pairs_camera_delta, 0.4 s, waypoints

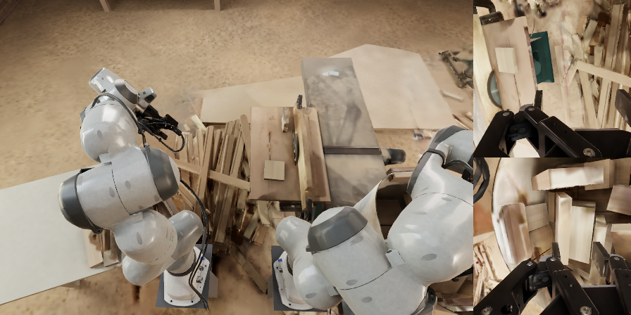R 611 229 692, -4 89 46, 9 -46 88, 40. L -258 -88 1024, 54 51 67, -82 14 55, 80. Camera 1127, -2 -51 -86

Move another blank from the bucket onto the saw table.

R: position x=+5 y=+84 z=+39 rotation rx=-0.8 ry=+0.9 rz=+0.2 grip=-1 | L: position x=+0 y=+0 z=+0 rotation rx=+0.1 ry=-0.1 rz=+0.0 grip=+1
